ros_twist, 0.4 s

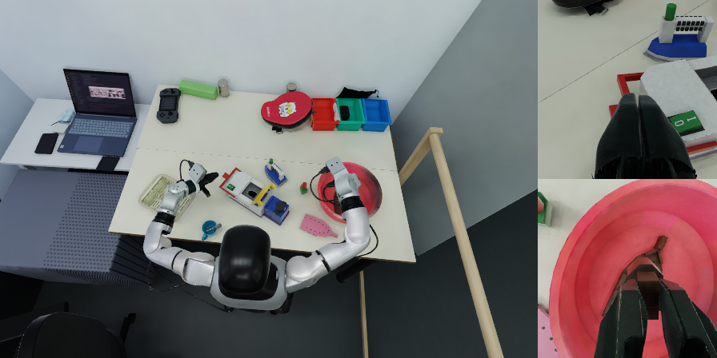R 366 -287 167, 49 -1 -87, 45 -86 26, 12. L 374 171 145, 66 -67 -34, -71 -71 0, 0. Camera -127 -45 1083, 47 1 -88, 6 -100 2

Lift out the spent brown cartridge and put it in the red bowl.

right_twist: {linear: {x: -0.028, y: -0.041, z: -0.158}, angular: {x: -0.02, y: -0.06, z: -0.06}}
right_gripper: {position: 0.000}
left_twist: {linear: {x: 0.000, y: 0.000, z: 0.000}, angular: {x: 0.00, y: 0.00, z: 0.00}}
left_gripper: {position: 0.000}
